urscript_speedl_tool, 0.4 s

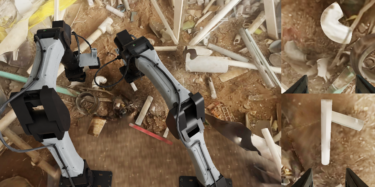R -34 709 364, -9 99 13, 85 1 53, 38. L -254 695 372, 7 100 4, 28 2 -96, 59. Camera 801, -1 93 38, 100 1 0

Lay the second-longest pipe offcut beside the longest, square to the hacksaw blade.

speedl(in_tool([0.005, -0.010, 0.044, 0.00, 0.00, 0.01]), a=5) # right
rq_move(154) # right
speedl(in_tool([-0.001, -0.002, 0.002, 0.00, -0.01, 0.00]), a=5) # left
rq_move(102) # left
